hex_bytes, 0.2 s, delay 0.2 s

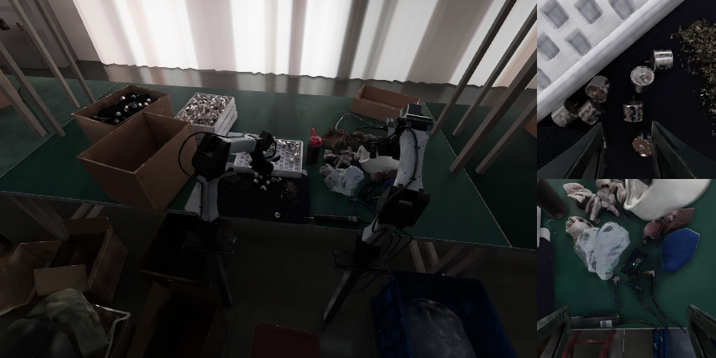R 443 613 715, 6 88 48, 99 0 -13, 98. L -12 848 849, 21 96 20, 71 -1 -70, 42. Camera 918, 0 72 70, 100 0 0

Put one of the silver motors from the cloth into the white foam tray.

80080080080080080000080080280880080080095D
